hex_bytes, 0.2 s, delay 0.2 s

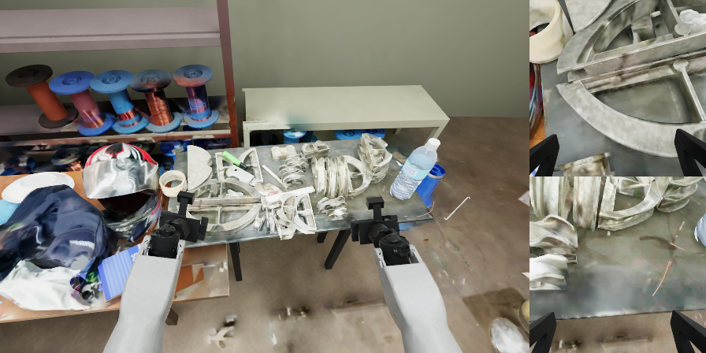R 346 727 442, 8 61 79, 98 -18 4, 90. L -225 717 435, 1 68 73, 98 13 -13, 89. Base. Camera 792, 1 76 65, 100 -2 0

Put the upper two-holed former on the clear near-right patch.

7F080380F8008008000259258157C86FD79D8E4031800800800
